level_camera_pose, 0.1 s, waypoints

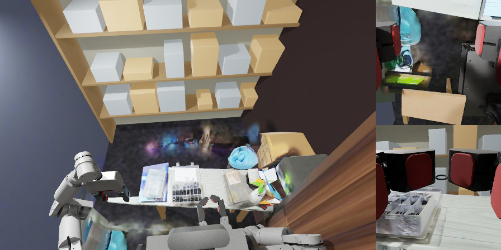R 100 1155 422, -18 -19 96, 98 3 19, 2. L -434 1122 394, 0 100 -1, 100 0 3, 106. Camera 1266, -1 76 65, 100 2 0
R525789356482481596598503519002 L392780349500600499600500503106

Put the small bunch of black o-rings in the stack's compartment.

R524788356481480596598503520001
